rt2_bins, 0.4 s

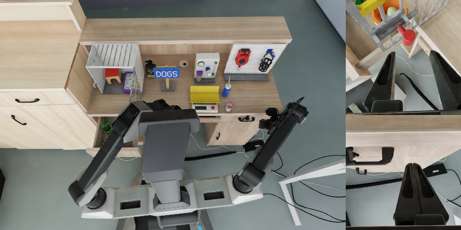R 336 -585 -41, 71 -7 -70, -9 -100 0, 0. L 341 91 134, 51 56 -65, 74 -67 1, 40. Camera -109 -16 997, 46 -3 -89, -10 -100 -2

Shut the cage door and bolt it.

0 128 128 128 128 128 128 255 139 139 114 129 127 126 255
